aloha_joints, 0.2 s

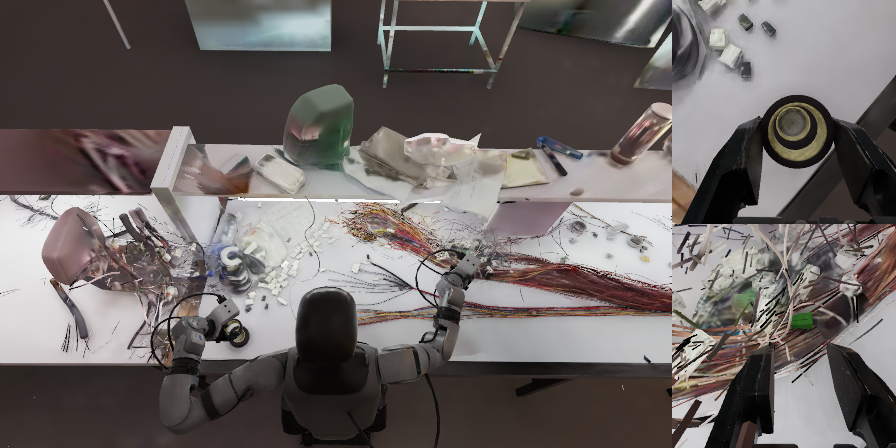R joints -29 -41 -18 24 53 40 -34, 344 -431 54, 58 -58 -58, -71 -71 0, 36. L joints 60 69 60 -28 -34 27 -62, 144 284 90, 32 -39 -87, -76 -64 0, 48. Camera -174 0 1085, 56 0 -83, 1 -100 1
[1.046, 1.212, 1.045, -0.481, -0.590, 0.477, -1.075, 0.60, -0.507, -0.707, -0.309, 0.415, 0.921, 0.695, -0.586, 0.45]

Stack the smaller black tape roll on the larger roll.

[1.046, 1.212, 1.045, -0.481, -0.590, 0.477, -1.075, 0.05, -0.508, -0.717, -0.308, 0.421, 0.911, 0.695, -0.589, 0.44]
